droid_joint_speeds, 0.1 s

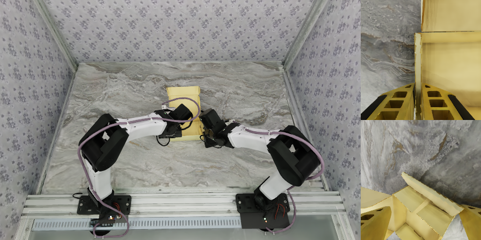R joints 40 90 43 -8 14 110, 309 -104 46, 58 16 -80, -77 -21 -60, 87. L joints -49 107 68 -34 -19 -46, 305 58 33, 42 4 -91, 5 -100 -2, 6. Camera -186 15 942, 52 -1 -86, -1 -100 0

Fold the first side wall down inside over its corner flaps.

[0.02, 0.04, -0.03, 0.07, 0.01, 0.02, 0.06, 0.00, 0.00, 0.00, 0.00, 0.00, 0.00, 1.00]
